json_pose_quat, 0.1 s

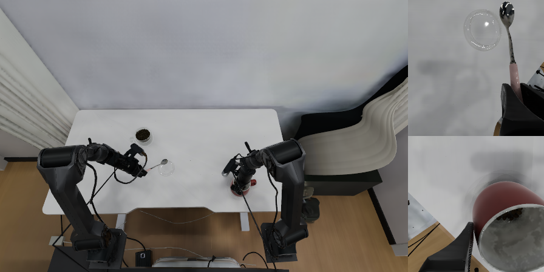R 244 -221 75, -3 -1 -100, 79 -61 -2, 89. L 290 225 126, 0 -47 -88, -65 -67 36, 11. Camera -88 -26 1059, 52 -2 -86, -3 -100 1
{"right": {"position": [0.244, -0.221, 0.075], "rotation": [0.003, -0.896, -0.443, 0.017], "gripper": 0.089}, "left": {"position": [0.290, 0.225, 0.126], "rotation": [0.228, 0.910, -0.335, 0.085], "gripper": 0.011}}

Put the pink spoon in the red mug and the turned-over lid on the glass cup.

{"right": {"position": [0.246, -0.220, 0.075], "rotation": [0.002, -0.896, -0.444, 0.013], "gripper": 0.080}, "left": {"position": [0.290, 0.225, 0.127], "rotation": [0.228, 0.911, -0.334, 0.085], "gripper": 0.000}}
